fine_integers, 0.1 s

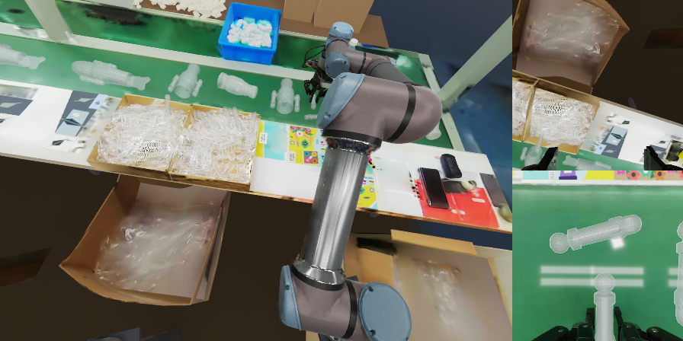R 799 -495 18, 1 0 -100, 32 95 0, 22. L 373 365 430, 49 -1 -87, 0 100 -1, 87. Camera 73 -3 757, 47 -18 -86, -21 -97 9
79886,-49481,1818,5161,30936,57,2158,37300,36514,43050,-21,26332,-154,8748

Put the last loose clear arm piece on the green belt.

79402,-49339,3078,5238,31035,101,4223,37301,36514,43052,-20,26332,-154,8758
